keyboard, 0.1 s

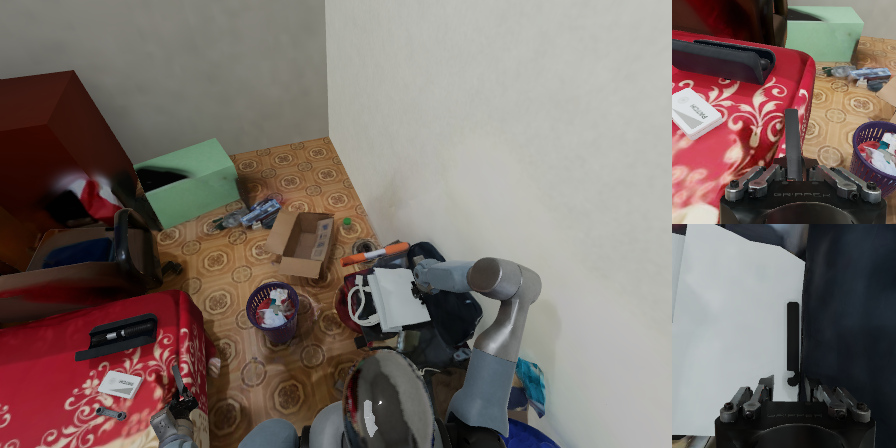R 343 1203 632, 12 97 21, 95 -18 24, 34. L -472 1035 240, -40 63 66, 85 0 52, 17. Camera 1722, -1 76 65, 100 1 0

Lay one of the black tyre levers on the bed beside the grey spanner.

R> f2 w2 L> a22 s19 q6 x17
